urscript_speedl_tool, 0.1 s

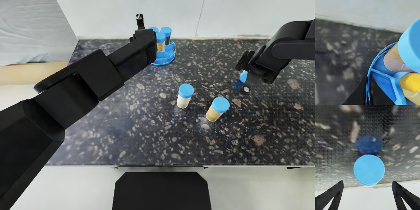R 365 405 383, 32 82 47, -81 -1 58, 79. L -65 421 534, -13 75 65, 98 0 19, 5. Base. Camera 458, 0 87 50, 100 0 0

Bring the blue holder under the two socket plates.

speedl(in_tool([0.012, 0.004, 0.035, 0.00, 0.00, 0.00]), a=5) # right
rq_move(51) # right
speedl(in_tool([0.000, 0.000, 0.000, 0.00, 0.00, 0.00]), a=5) # left
rq_move(255) # left
set_base([0.000, 0.000, 0.00])
